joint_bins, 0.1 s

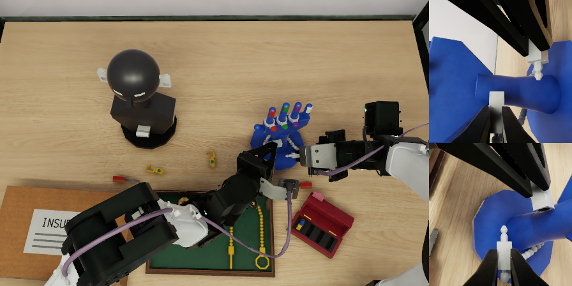R joints -4 98 48 -22 -48 -103, 328 -204 65, 26 73 -64, 88 9 46, 11. L joints -59 129 58 60 -23 73, 335 -135 83, 80 -58 -17, -26 -7 -96, 11. Camera 6 -1 871, 40 -1 -92, -1 -100 1

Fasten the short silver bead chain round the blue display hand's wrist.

128 128 128 128 128 128 0 128 128 128 128 128 128 0
